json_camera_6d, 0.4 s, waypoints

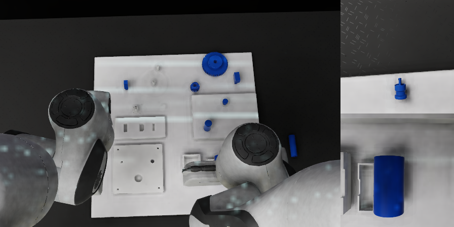R 126 136 933, 0 32 95, 100 -4 1, 51. L -149 79 959, 0 31 95, 3 -95 31, 32. Camera 1006, 0 -33 -95
{"right": {"position": [0.126, 0.136, 0.933], "rotation": [-0.043, -0.945, 0.323, 0.999, -0.041, 0.014], "gripper": 0.051}, "left": {"position": [-0.149, 0.079, 0.959], "rotation": [-0.999, -0.030, 0.015, 0.033, -0.951, 0.307], "gripper": 0.032}}

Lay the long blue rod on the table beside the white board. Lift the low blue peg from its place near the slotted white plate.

{"right": {"position": [0.116, 0.139, 0.928], "rotation": [-0.017, -0.943, 0.332, 1.000, -0.016, 0.005], "gripper": 0.051}, "left": {"position": [-0.144, 0.070, 0.971], "rotation": [-0.999, 0.044, -0.009, -0.044, -0.946, 0.320], "gripper": 0.032}}
